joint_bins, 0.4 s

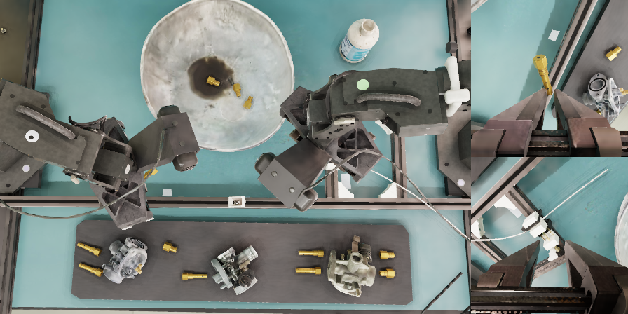R joints 2 2 14 5 78 -45, -29 -122 143, -6 -9 -99, 68 72 -11, 26. L joints -15 -8 30 -2 65 -36, -89 175 136, -4 -4 -100, -93 -36 5, 7. Camera -164 11 793, 18 1 -98, 2 -100 0

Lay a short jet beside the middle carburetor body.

109 161 83 126 146 73 100 101 148 111 130 125 129 0
